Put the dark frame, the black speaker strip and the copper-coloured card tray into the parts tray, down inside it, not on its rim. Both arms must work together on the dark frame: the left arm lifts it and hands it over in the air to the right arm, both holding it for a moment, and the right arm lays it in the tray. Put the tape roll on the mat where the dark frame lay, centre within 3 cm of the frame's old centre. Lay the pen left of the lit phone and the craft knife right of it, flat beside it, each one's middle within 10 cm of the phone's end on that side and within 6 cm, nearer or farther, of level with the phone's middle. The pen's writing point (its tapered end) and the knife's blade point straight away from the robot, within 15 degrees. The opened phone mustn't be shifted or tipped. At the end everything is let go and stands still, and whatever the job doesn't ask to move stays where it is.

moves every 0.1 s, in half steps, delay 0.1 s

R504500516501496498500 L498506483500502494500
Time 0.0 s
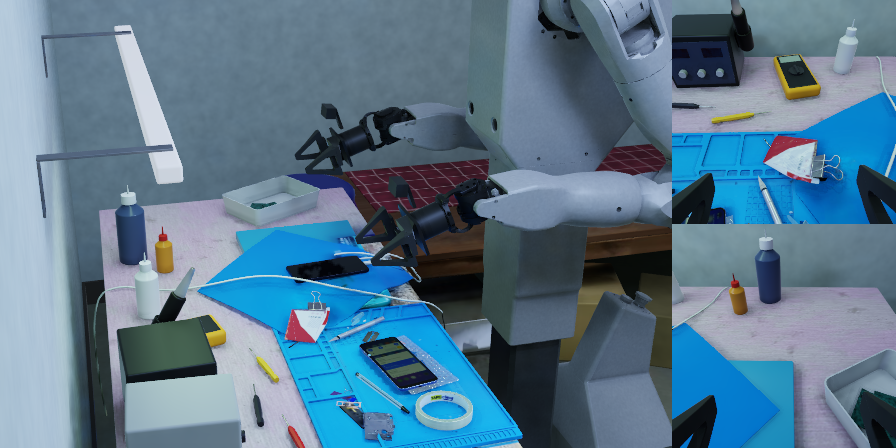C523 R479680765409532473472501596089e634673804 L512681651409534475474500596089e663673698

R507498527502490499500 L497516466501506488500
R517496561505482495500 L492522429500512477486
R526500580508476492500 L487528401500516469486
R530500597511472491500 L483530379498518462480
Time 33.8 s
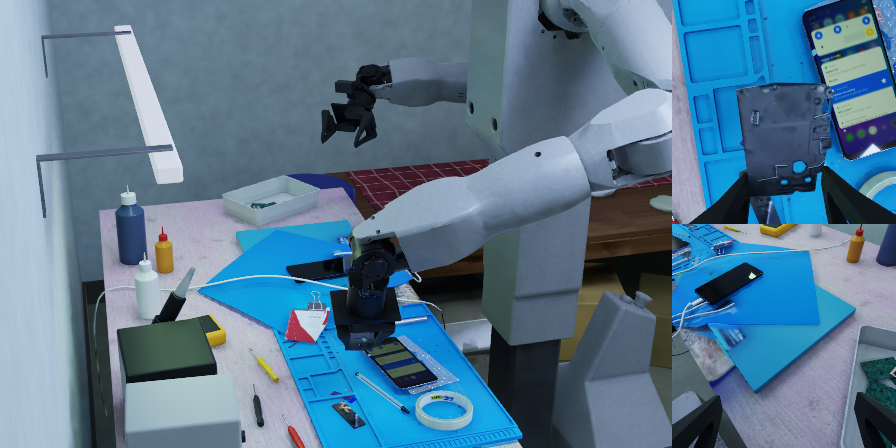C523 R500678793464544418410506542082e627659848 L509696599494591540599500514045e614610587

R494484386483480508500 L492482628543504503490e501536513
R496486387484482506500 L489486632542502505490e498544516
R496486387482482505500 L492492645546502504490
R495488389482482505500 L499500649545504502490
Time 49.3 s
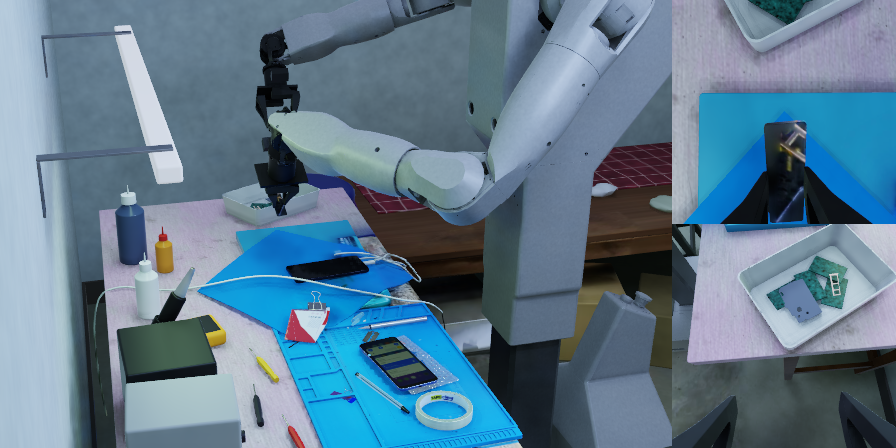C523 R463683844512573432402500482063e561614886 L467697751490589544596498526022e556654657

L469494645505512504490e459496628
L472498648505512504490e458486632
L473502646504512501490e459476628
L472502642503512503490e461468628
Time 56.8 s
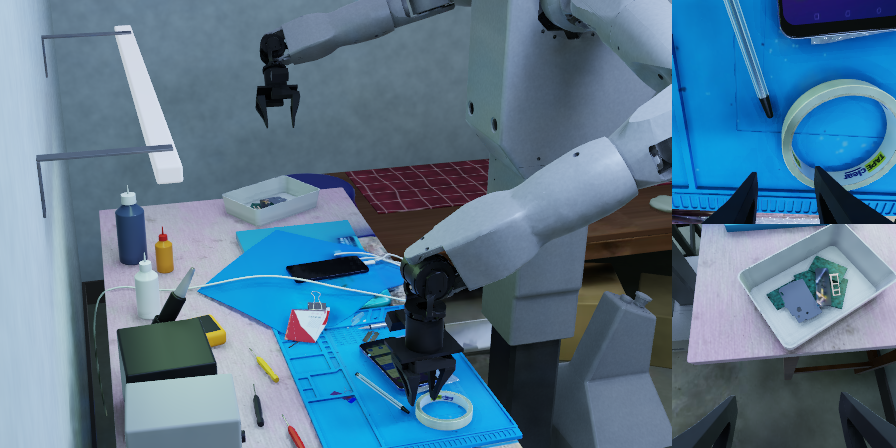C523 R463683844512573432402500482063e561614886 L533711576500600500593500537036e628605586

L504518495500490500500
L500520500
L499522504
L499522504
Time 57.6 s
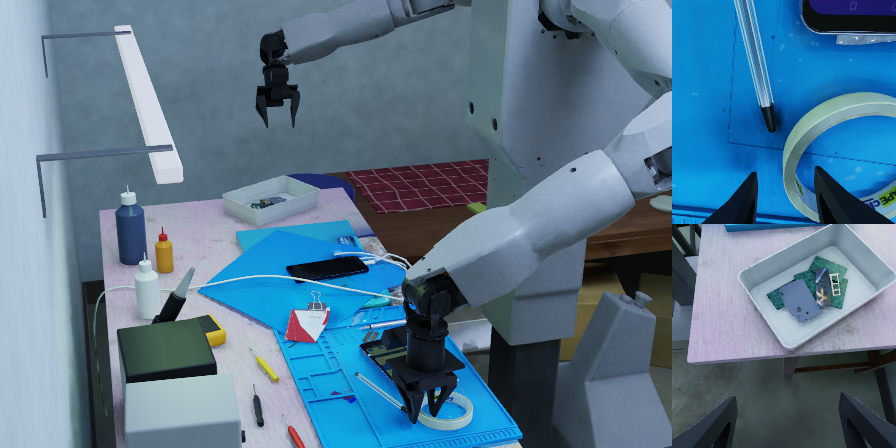C523 R463683844512573432402500482063e561614886 L533718575500600500590500544036e627608586

L499500502500500500465
L500500500500500500479
L500500500500500500492
L499500502500500500492
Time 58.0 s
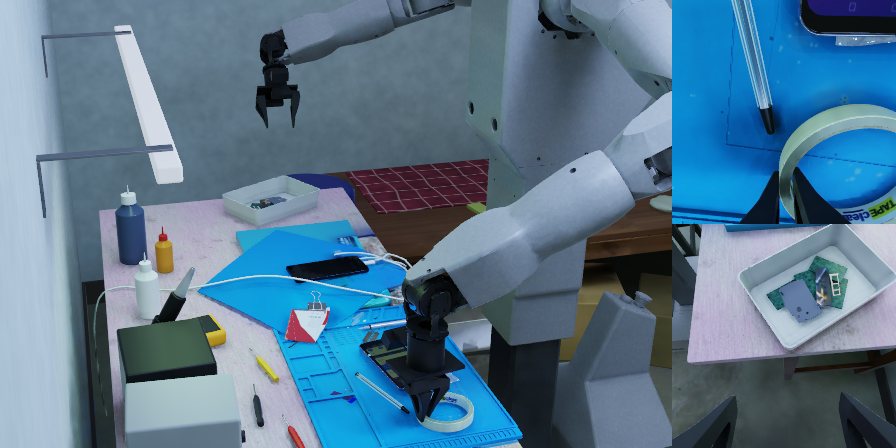C523 R463683844512573432402500482063e561614886 L533718576500600500590500544009e627609586

L499502502500500500492
L500482500
L500460500
L498448499
L499442489
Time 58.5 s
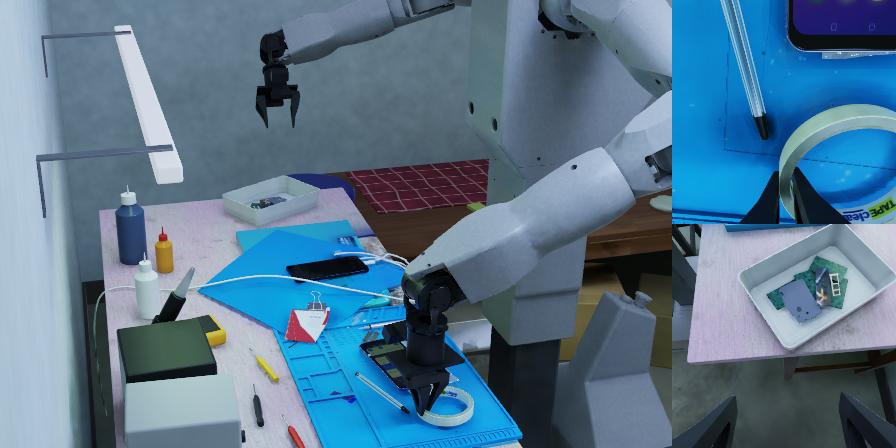C523 R463683844512573432402500482063e561614886 L533715578500600501590500543009e628607586

L497460489
L495480495
L499494498
hold
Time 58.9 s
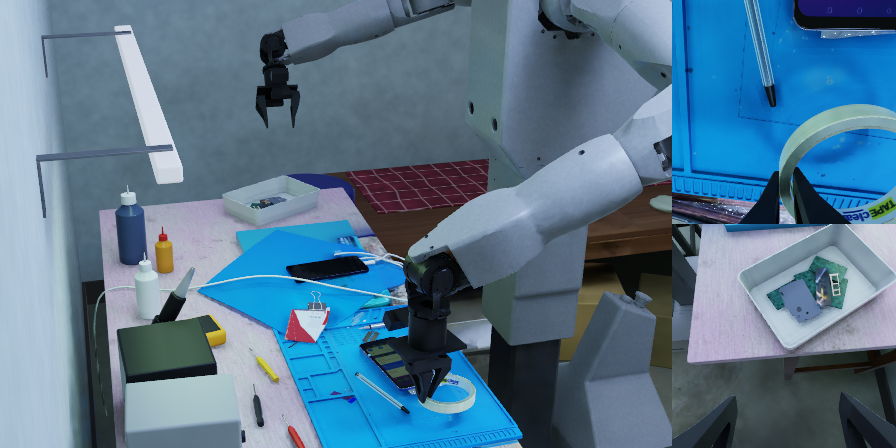C523 R463683844512573432402500482063e561614886 L533709575499600499590501544009e629604585

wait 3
L483498495
L468500489
L433500480
L411500476
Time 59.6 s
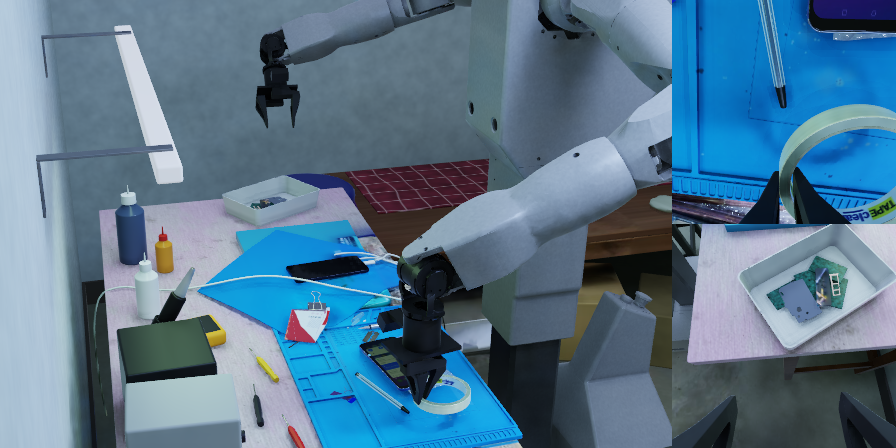C523 R463683844512573432402500482063e561614886 L531709574501600500590499544009e626606586

L389498472
L386500475
L412510482
L439518490
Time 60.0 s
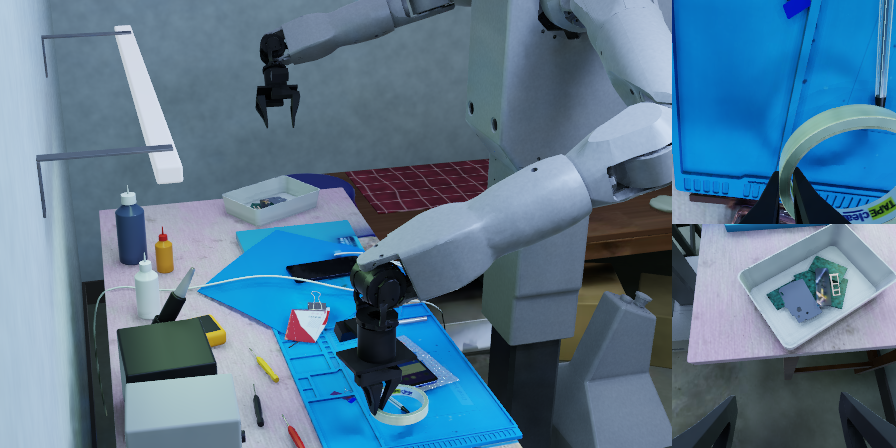C523 R463683844512573432402500482063e561614886 L512710568500600500590500544009e612616589

L466528495
L486532492
L495534495
L499532498
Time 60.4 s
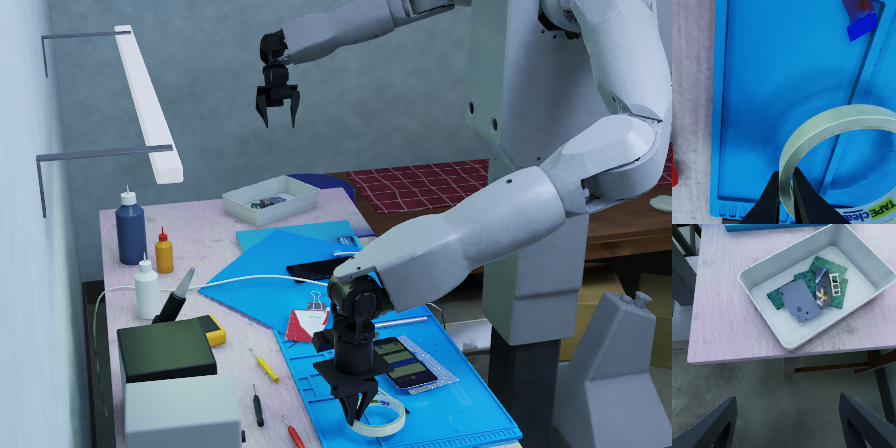C523 R463683844512573432402500482063e561614886 L506714567500600500590500544009e604621592

L498520499
L501514502e498514508
L502506499e501512504
L503504497
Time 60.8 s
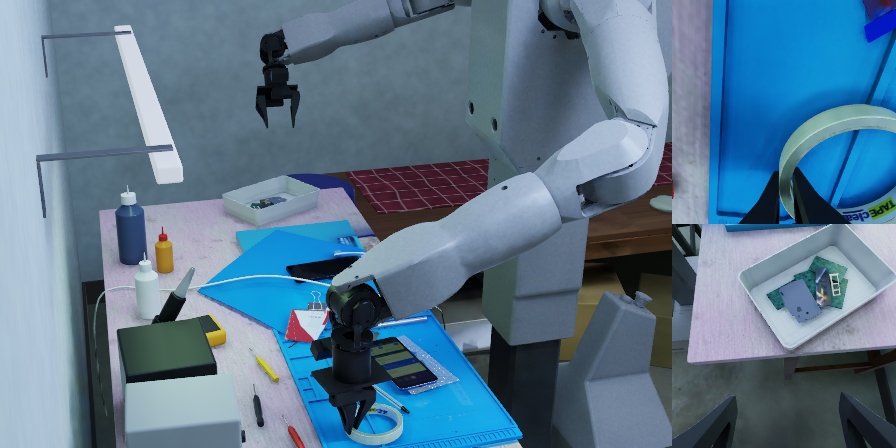C523 R463683844512573432402500482063e561614886 L505717567499600500590501544009e603623594

L506504500
L502504499
hold
hold
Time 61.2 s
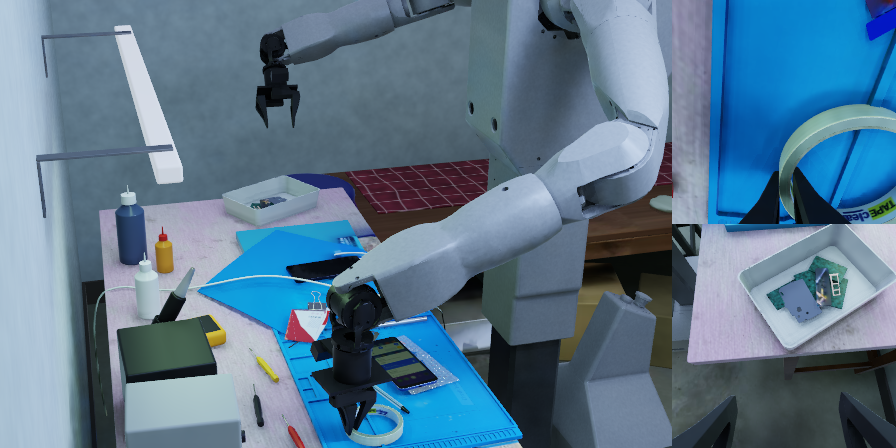C523 R463683844512573432402500482063e561614886 L505718567499600500590501544009e603623594

hold
L502502501500500500520
L502502501500500500520
L502502501500500500516
hold
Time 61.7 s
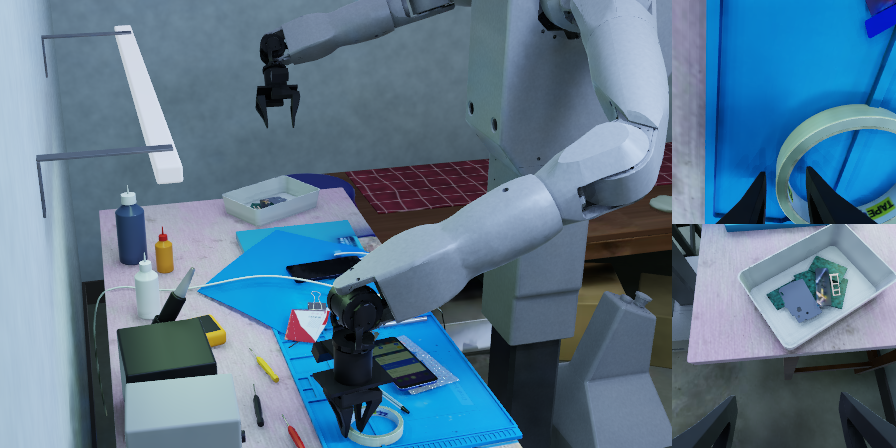C523 R463683844512573432402500482063e561614886 L506718567499600500590501544026e603623594

L498480499
L498460499
L505434518500498500500
L512414526498494499500
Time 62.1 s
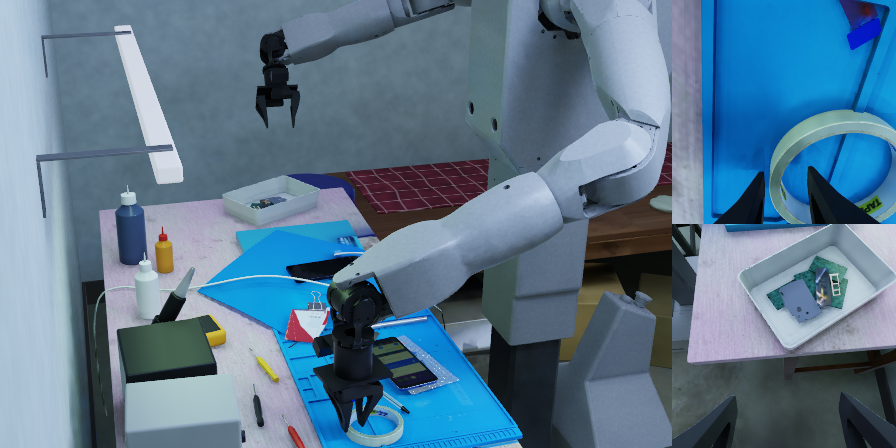C523 R463683844512573432402500482063e561614886 L506715569500600500590500543027e605622593

L528436566496488499500
L540472598492484498500
L546500614495486496500
L551516611498490493500
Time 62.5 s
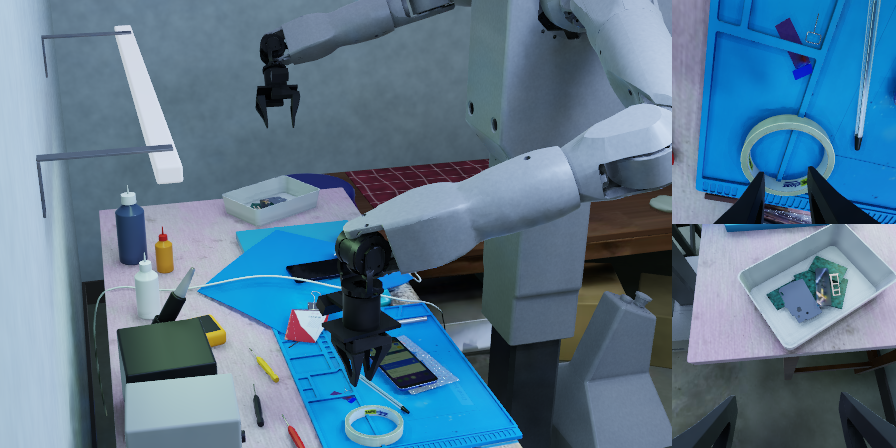C523 R463683844512573432402500482063e561614886 L510703582501600496585502552027e613616589

L535522576497492495500
L521524545498494499500
L512530518
L509534513
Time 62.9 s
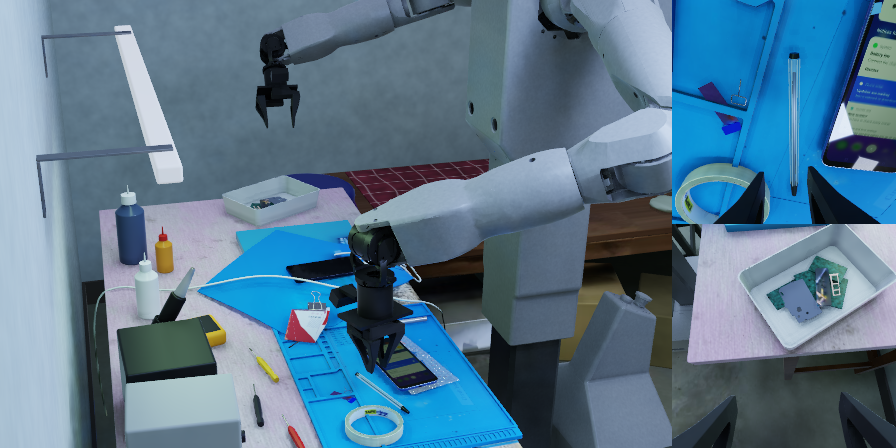C523 R463683844512573432402500482063e561614886 L516708596503600494583501556027e616617590

L502522507e500520508
L500508506e500516506
L501502502
L503504503
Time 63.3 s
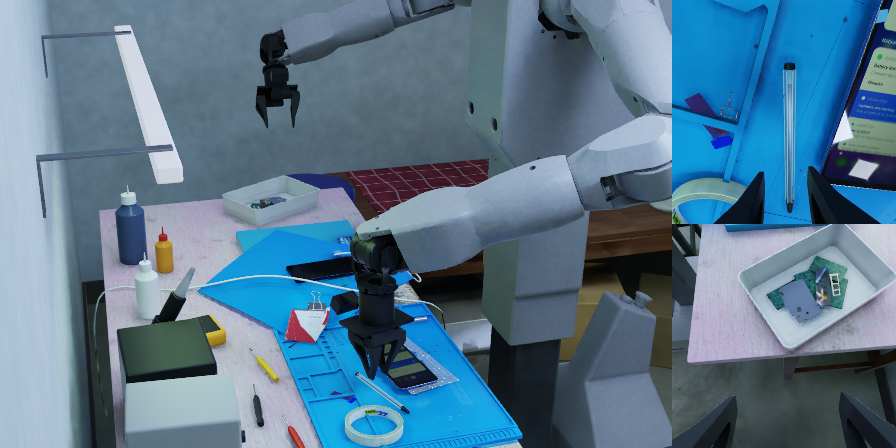C523 R463683844512573432402500482063e561614886 L516711597503600494582501557027e616620591

hold
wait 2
L502508501
L502516501500498500500
L503522503
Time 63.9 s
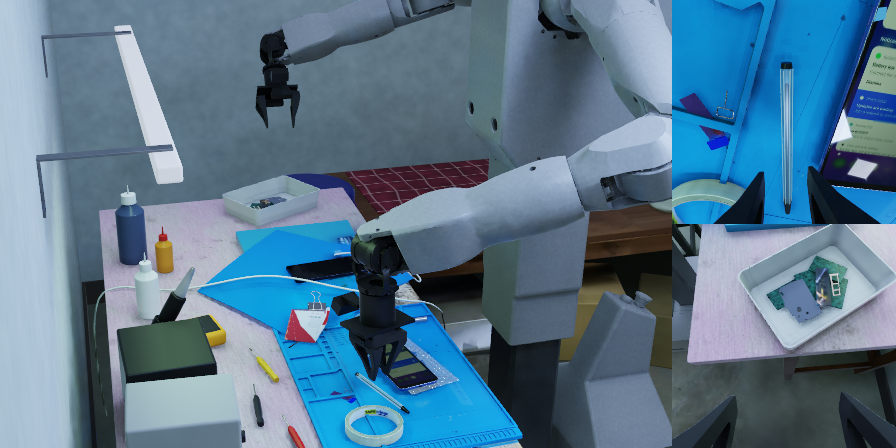C523 R463683844512573432402500482063e561614886 L517712597503600494582501557027e616620591

L501524504
L499524504
L498524501
L499524502
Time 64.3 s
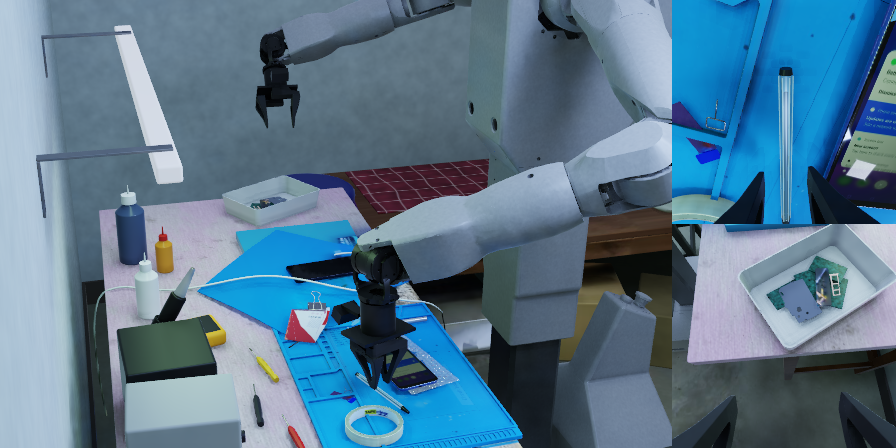C523 R463683844512573432402500482063e561614886 L517716597503600494582501558027e616622592

L501524502
L501514502
L499506502
L498502501500500500473
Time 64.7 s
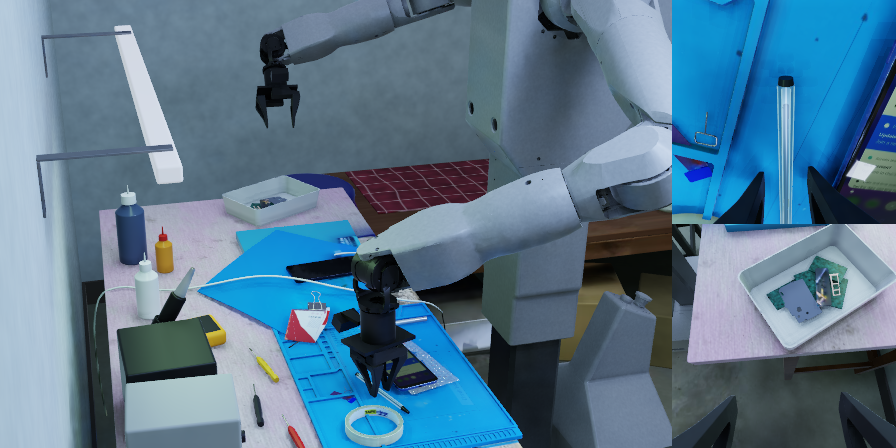C523 R463683844512573432402500482063e561614886 L517720597503600494582500558027e615624593

L499502502500500500473
L496502499500500500487
L496502499499500502495
L498482501500500500494
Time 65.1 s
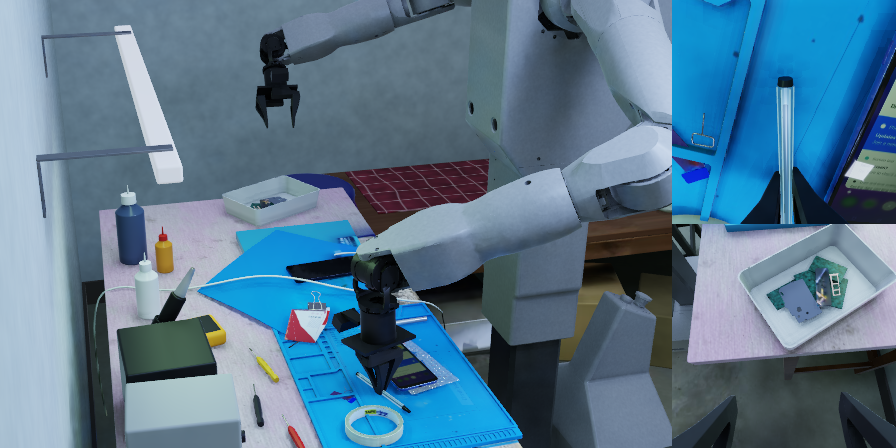C523 R463683844512573432402500482063e561614886 L517720597504600495581500558008e615624593

L498462499498500501494
L500450500500500500494
L500442492
L497458487
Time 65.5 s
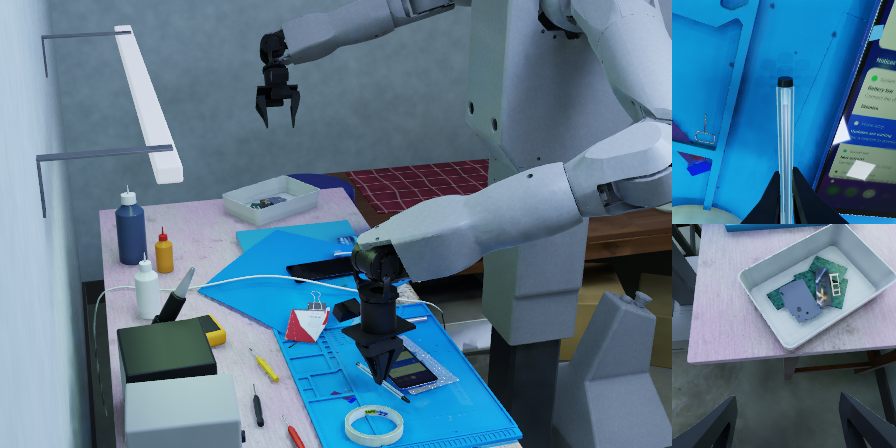C523 R463683844512573432402500482063e561614886 L517715599504600495582500557008e616622592

L500478492
L502492499
L502496501
L502496501
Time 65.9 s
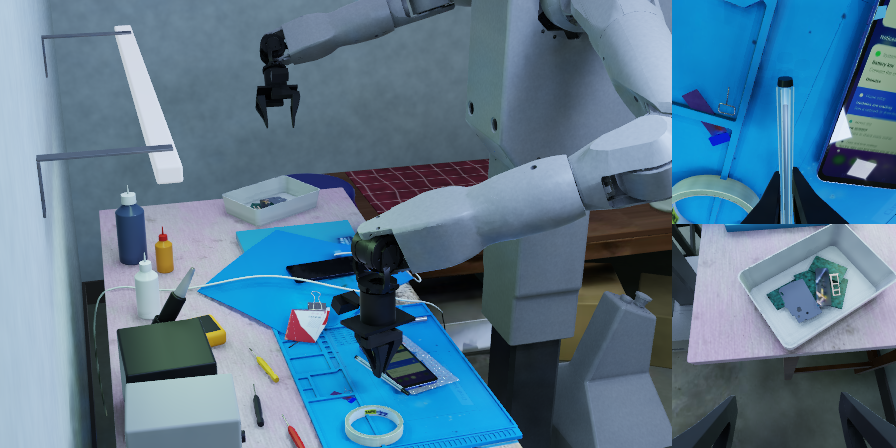C523 R463683844512573432402500482063e561614886 L517711597503600494582501558008e617620591

L504498501
hold
hold
L504498499500510500494
L509498498500518500494
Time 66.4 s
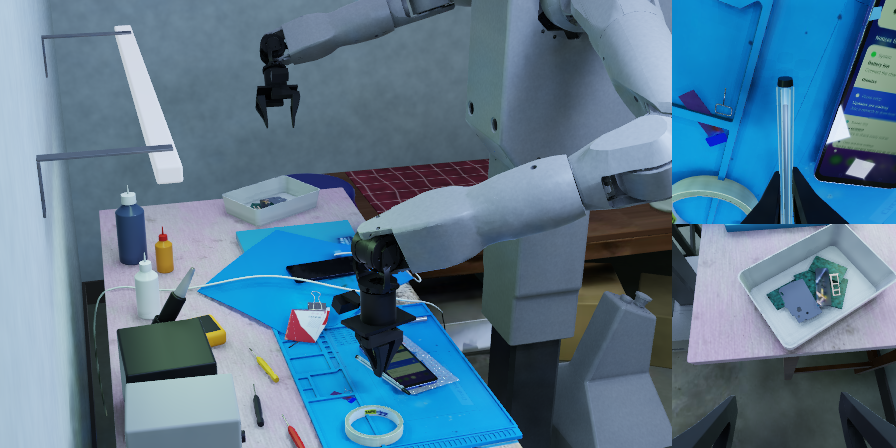C523 R463683844512573432402500482063e561614886 L517711597503600495582500557008e617619590

L518498495500536500494
L524496488498548499494
L529492483498556499494
L531492484498560499494
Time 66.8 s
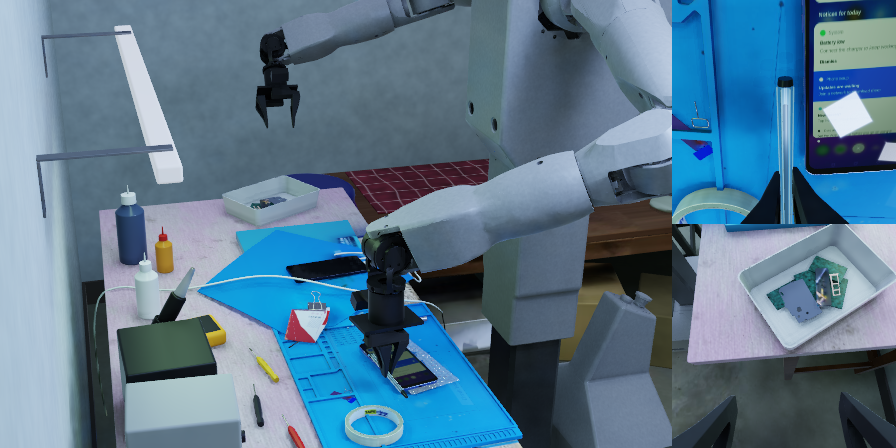C523 R463683844512573432402500482063e561614886 L521711597502600494595500532008e620616589

L531492484499562502494
L533494484500564500494
L533494484498564499494
L533496484498562501494
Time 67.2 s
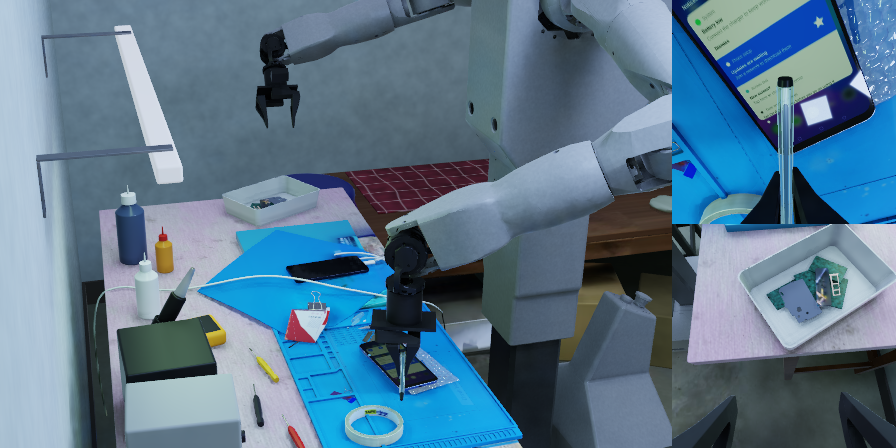C523 R463683844512573432402500482063e561614886 L527711595499600494599500486008e625610587

L532496488500562500494
L535498487500562500494
L535502487500564500494
L537502487500564500494
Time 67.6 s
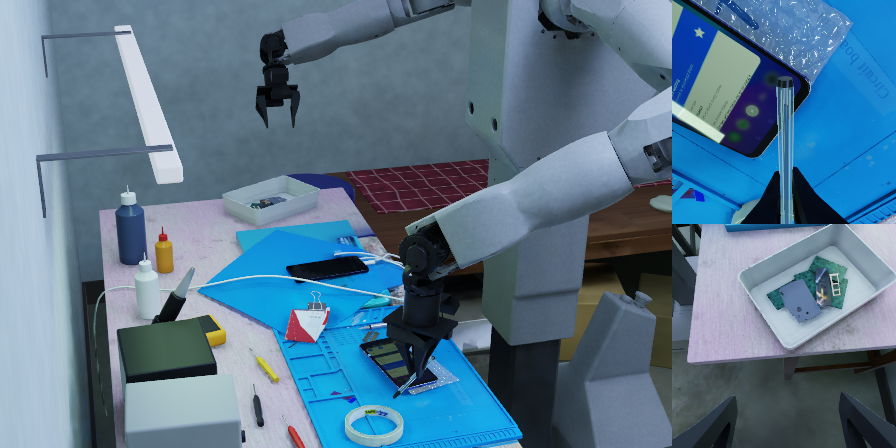C523 R463683844512573432402500482063e561614886 L532710594495600495582501443008e630604585

L539504486499562498494
L541504488499562498494
L534506491501556498494
L529508491501548498494
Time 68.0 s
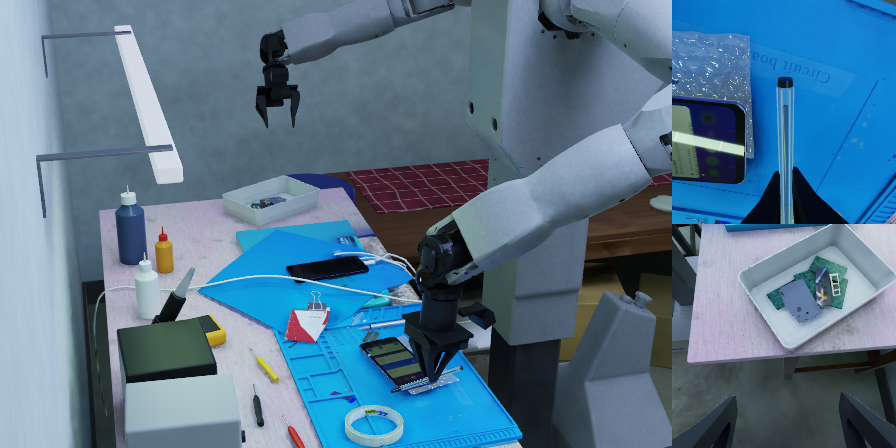C523 R463683844512573432402500482063e561614886 L538711592493600497549501413008e634599585

L522512494499530498494
L518516495499516498494
L513526499501508498494
L509534496
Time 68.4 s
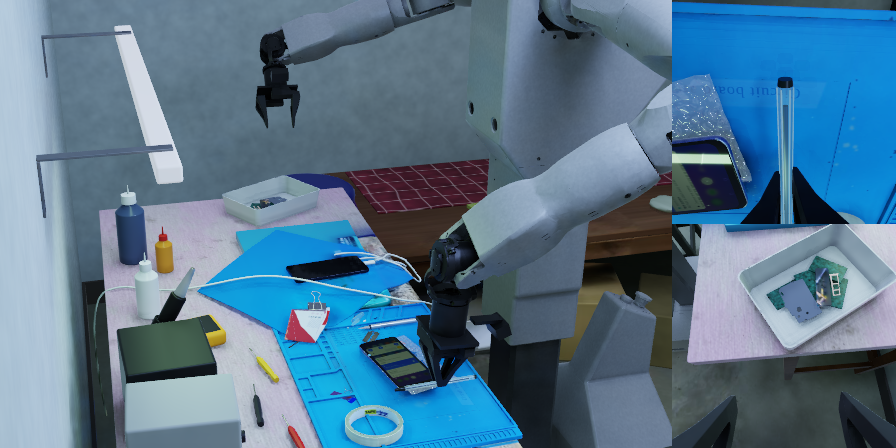C523 R463683844512573432402500482063e561614886 L541713591493600498530500405008e636598585

L504536501
L502536507
L500522506
L501510502
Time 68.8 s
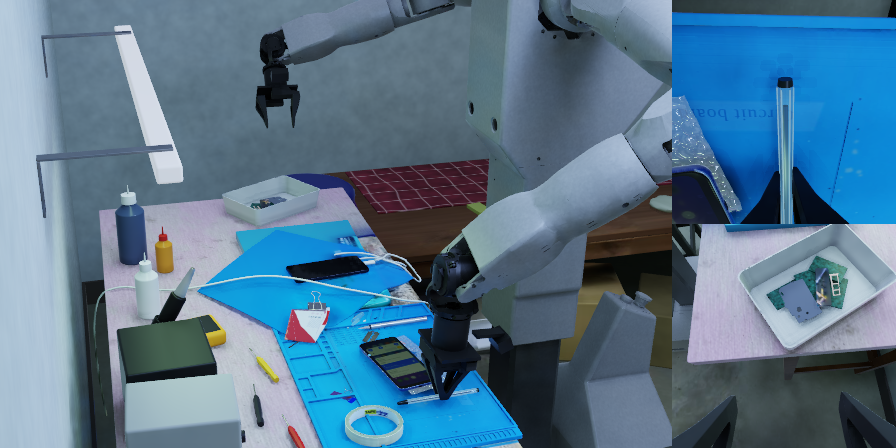C523 R463683844512573432402500482063e561614886 L542718591493600498529500404008e635601585

hold
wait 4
L502500501500500500518
L502502501500500500518
L500502500500500500514
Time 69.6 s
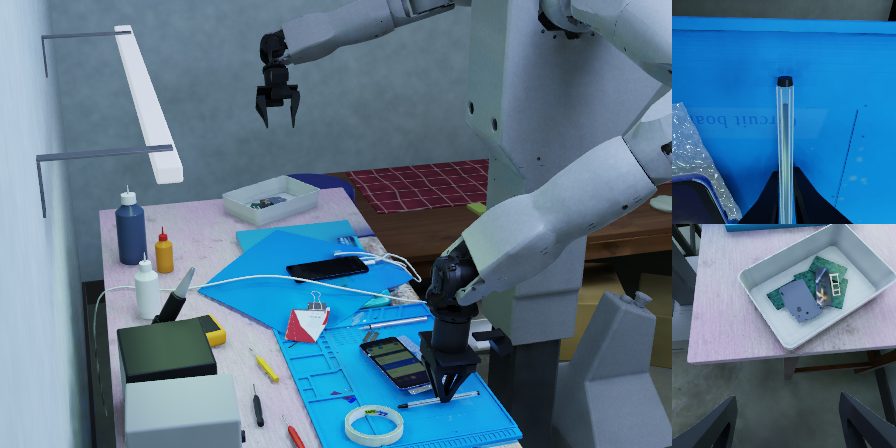C523 R463683844512573432402500482063e561614886 L543719591494600498529500404016e634602585

hold
L500482500
L500466500
L500434500502486501500
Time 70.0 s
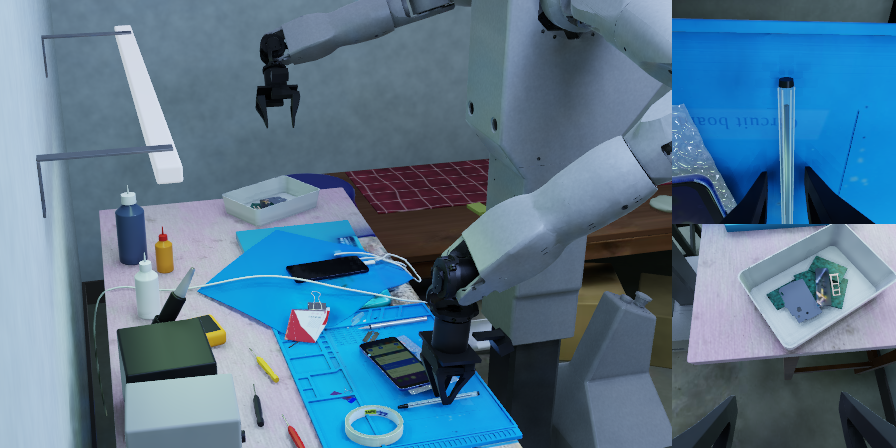C523 R463683844512573432402500482063e561614886 L543719592494600499529501404023e635600585

L498410491499474502500
L494398490499466502500
L496400491498462501500
L497426497498470501500
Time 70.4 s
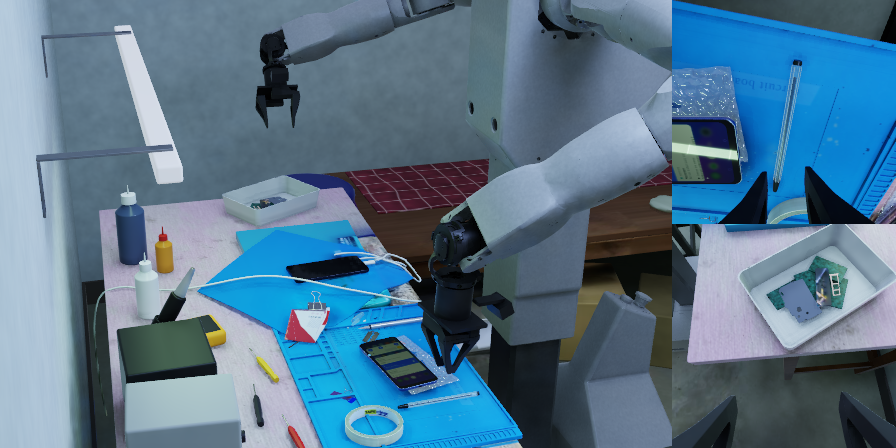C523 R463683844512573432402500482063e561614886 L543703591495600498547501412023e639593584

L496446499499482502500
L499474496500492500500
L501490498
hold
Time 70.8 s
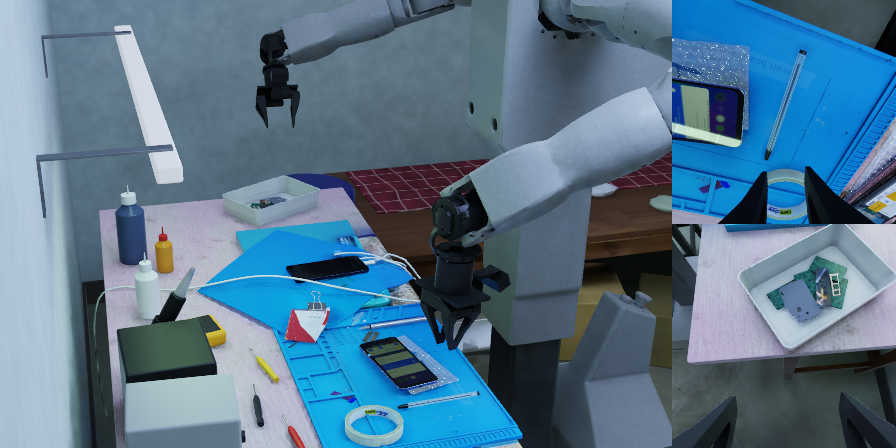C523 R463683844512573432402500482063e561614886 L543694591494600497557501418023e641588584

hold
hold
hold
hold
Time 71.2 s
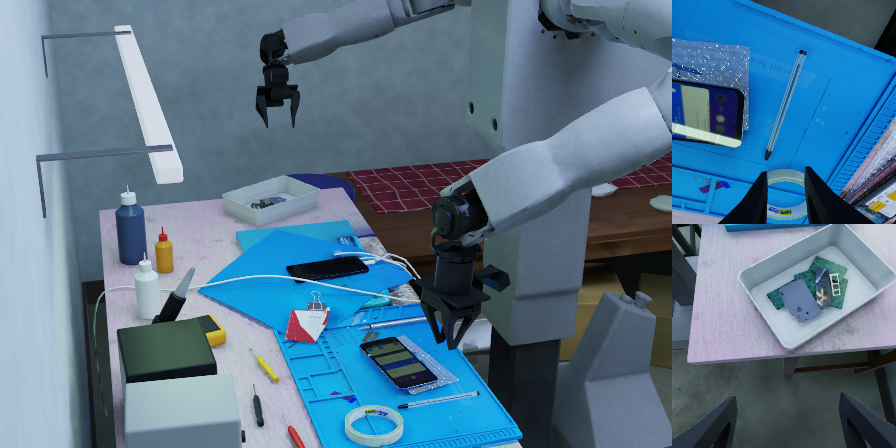C523 R463683844512573432402500482063e561614886 L543694591494600497557501418023e641588584

hold
hold
hold
hold
